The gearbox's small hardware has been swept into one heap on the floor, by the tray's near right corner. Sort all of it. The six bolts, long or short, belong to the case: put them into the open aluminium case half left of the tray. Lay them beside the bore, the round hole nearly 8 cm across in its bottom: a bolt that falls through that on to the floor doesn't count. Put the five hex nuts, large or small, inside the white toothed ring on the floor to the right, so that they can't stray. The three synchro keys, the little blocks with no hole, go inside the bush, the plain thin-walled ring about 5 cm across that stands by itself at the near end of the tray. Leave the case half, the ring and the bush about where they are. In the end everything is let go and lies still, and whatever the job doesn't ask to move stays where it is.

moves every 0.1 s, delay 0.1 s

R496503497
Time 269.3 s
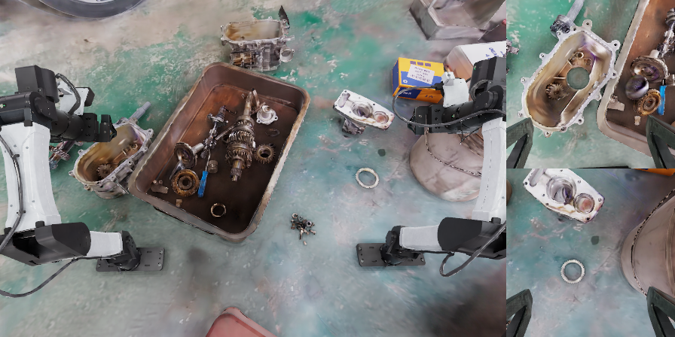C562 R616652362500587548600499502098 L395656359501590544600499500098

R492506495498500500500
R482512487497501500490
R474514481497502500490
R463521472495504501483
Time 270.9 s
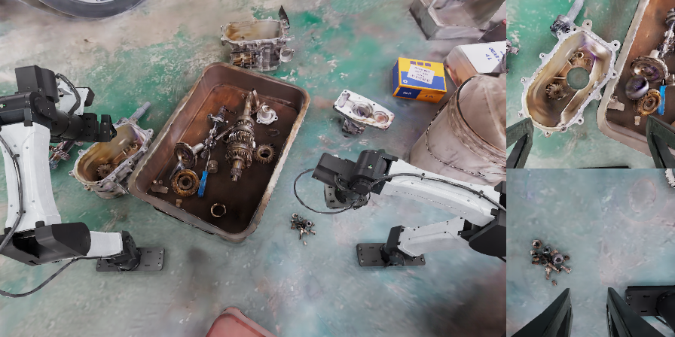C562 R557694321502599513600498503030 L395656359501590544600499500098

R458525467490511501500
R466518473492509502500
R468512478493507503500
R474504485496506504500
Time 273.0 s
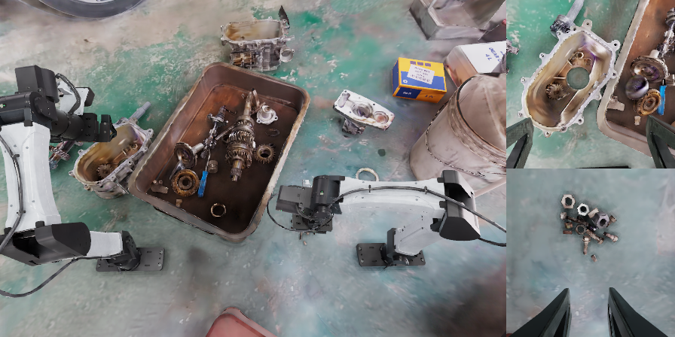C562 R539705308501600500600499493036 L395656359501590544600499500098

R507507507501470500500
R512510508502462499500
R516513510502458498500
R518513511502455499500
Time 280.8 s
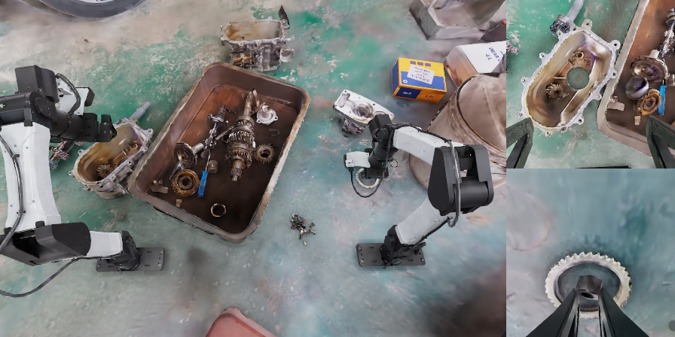C562 R599724360501600499509501600019 L395656359501590544600499500098

R499494508503498501490
R499496505
R499497503
R499498502
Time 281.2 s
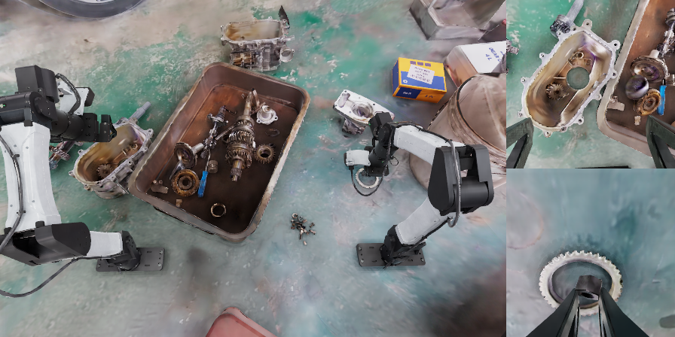C562 R600723362501600501507499600019 L395656359501590544600499500098

R499498501
R499498501
R499498501
R499498501
hold
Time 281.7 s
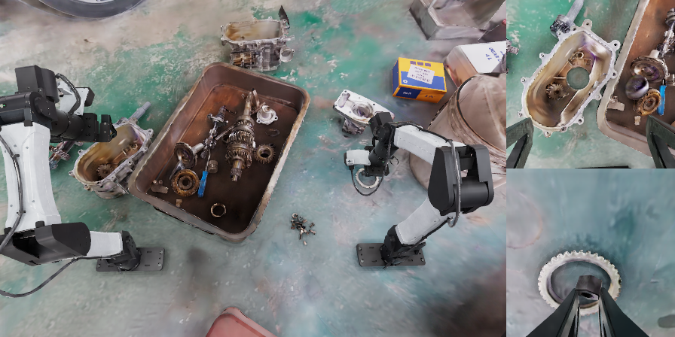C562 R600723362501600501507499600019 L395656359501590544600499500098

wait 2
R500504500499500500490 L505501498
R500509500498500500490 L510503496499501500500
R500511499497500499490 L523507490498501500495
R500513497496500499490 L534508485498500500495
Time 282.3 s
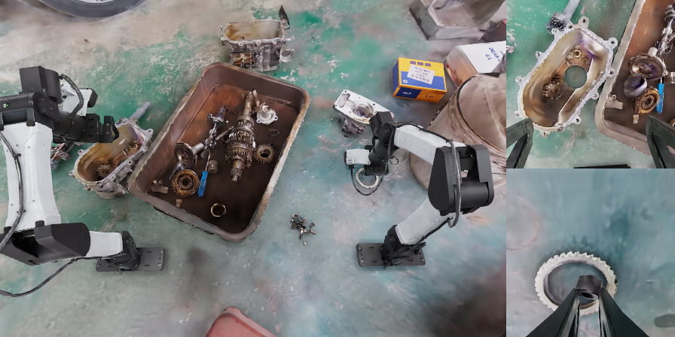C562 R599723363500600502507498600019 L398657359503591542600498498097

R500512496495500499514 L548511477498500500491
R500510496495500499507 L556513473498498500493
R500500498499500500500 L562516472497496500491
R500492500503500500500 L562518473496494500493
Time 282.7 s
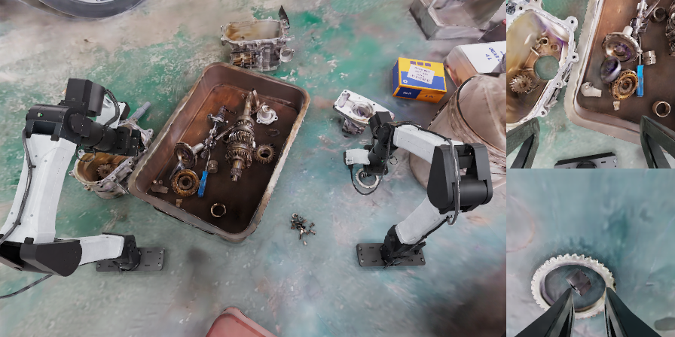C562 R599724363500600502507498600027 L417663351507593536599497487086

R500478501507500500500 L562519474496492499490
R500465502511500500500 L562520476496491499493
R500459499505500500500 L564522478496491499491
R500459495497500499500 L566524478496491500493
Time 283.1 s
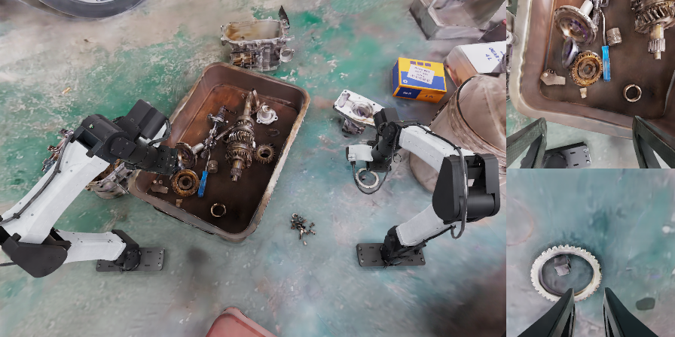C562 R599715365499599511507489599026 L442669341509595529598496482073

R500467496492500499500 L567523477496492499490
R500475497490500499500 L569522477496493499493
R500486497491500499500 L571517478497494497491
R500496498491500499500 L574514479497495495493
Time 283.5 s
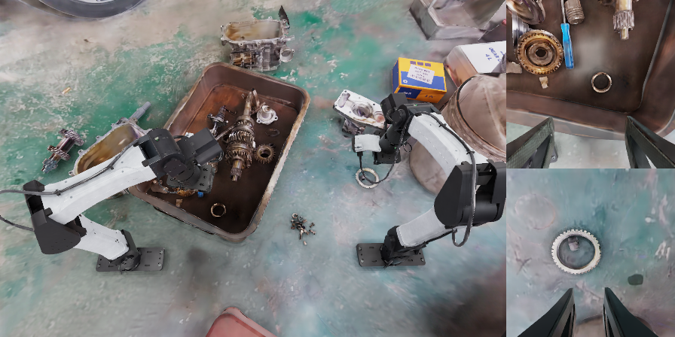C562 R599701363500600506507494600026 L465680331506598520598498481060

R500503497493500499500 L575513478497496495490
R500506498495500499500 L577515475496498495493
R500508497495500499500 L578517473495499495491
R500508497495500499500 L577519472494499494493
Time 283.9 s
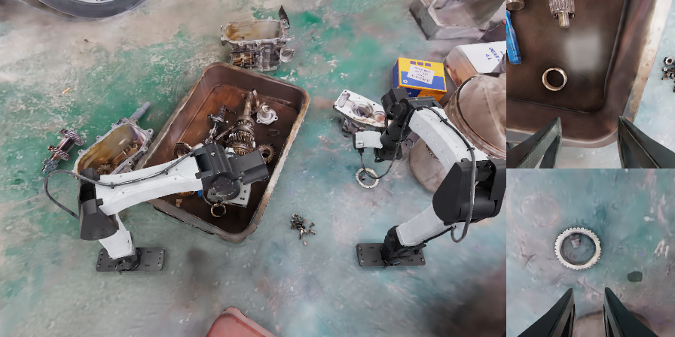C562 R599699364500600503507497600026 L490687323507598516598496480048

R500508497495500499500 L576524473493499494490
R500509496495500499500 L574529472493499495493
R500507497496500499500 L569537474493499495491
R500504498 L564542474493500495493
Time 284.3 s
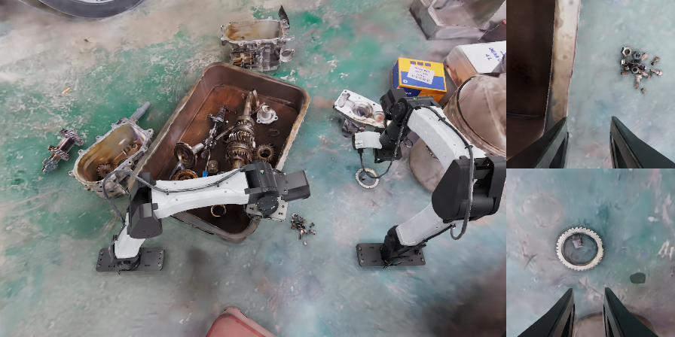C562 R599700363500600501507499600026 L514697315511599510597491478035

R500502498 L552542478493499496492
L544540482494499496495
L532534487495498498500
L524530491496499498500
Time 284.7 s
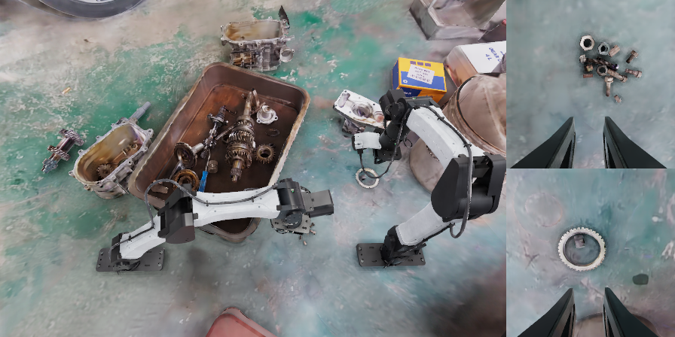C562 R599701363500600499507501600026 L530712309513599504597488478026

L517521494498499499500
L512514496
L509507497
L508502497
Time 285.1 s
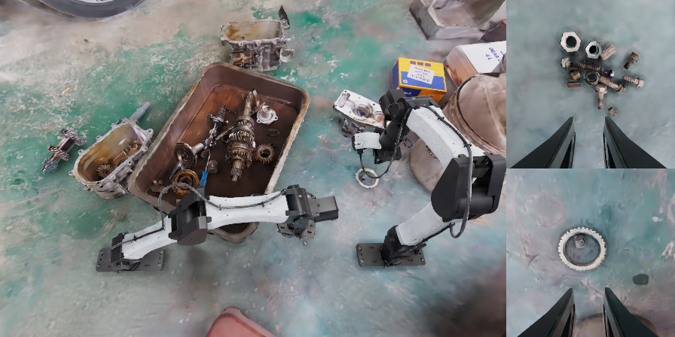C562 R599701363500600499507501600026 L533720308512599502597489479026

L508501497
L507501497
L506502497
L506502497
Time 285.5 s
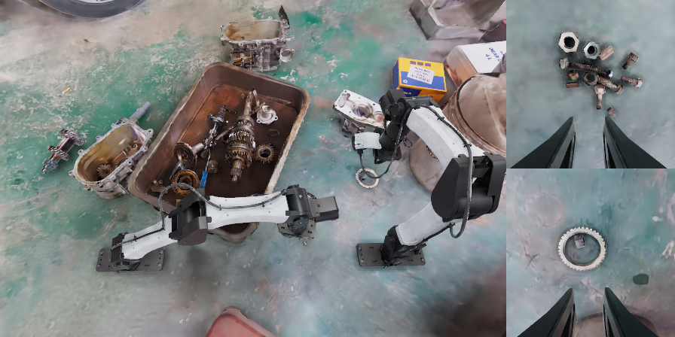C562 R599701363500600499507501600026 L534720308512599502597488479026

L506502497
L504501498
L502500499
hold
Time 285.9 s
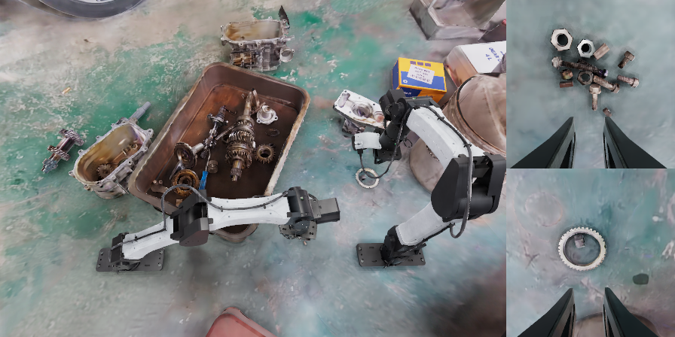C562 R599701363500600499507501600026 L535720308513599502597488479026

hold
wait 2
L504506500499500499493
L507513500499500499493
L505519500
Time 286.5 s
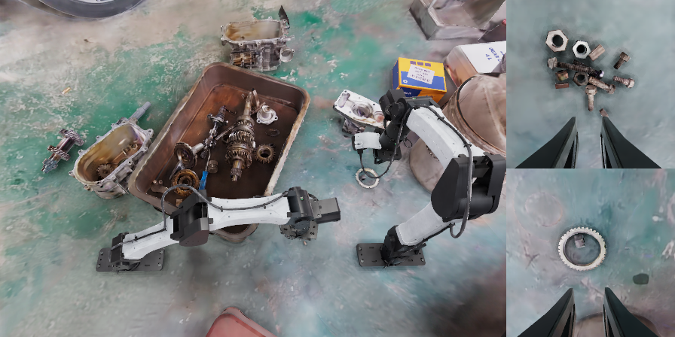C562 R599701363500600499507501600026 L536721308515599502597486479021

L502522500
L499519500
L497517500499500503500
L494518500499500505500
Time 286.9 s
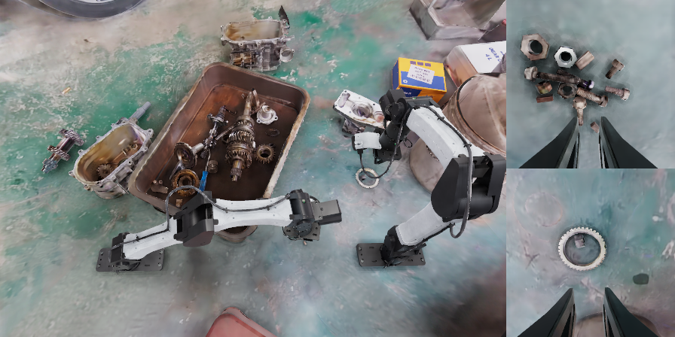C562 R599701363500600499507501600026 L539725308517598501596483479019

L494519500499500505500
L495513500500500504500
L496504501
L496504501
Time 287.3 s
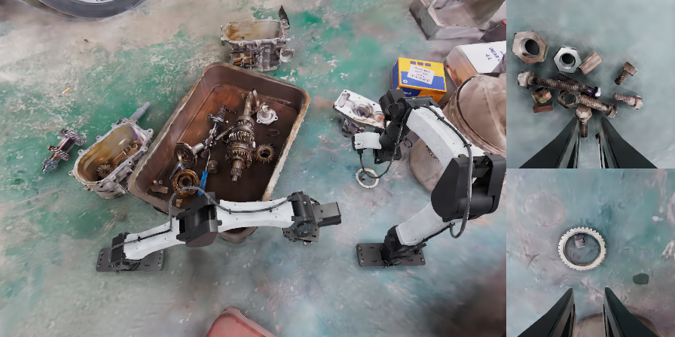C562 R599701363500600499507501600026 L539729308515599501597486479019

L496504500
L496504500
L496504500
L496504501
L497504501
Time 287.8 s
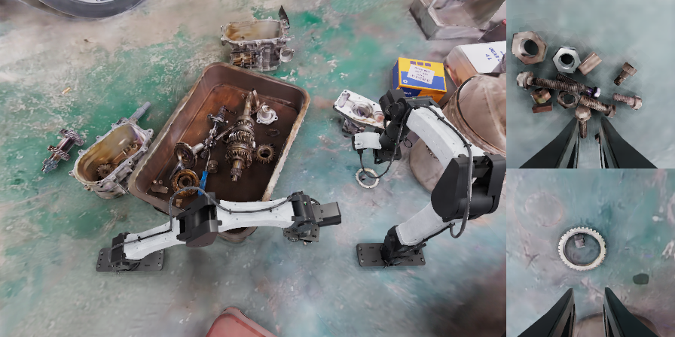C562 R599701363500600499507501600026 L539729308515599501597486479019

L497504500
L497504501
L497504501
L498504500
L497504500
L498503500
L498504500
L498503500
L498503500
L498503500
L498502500500500501481
L498501500500500501481
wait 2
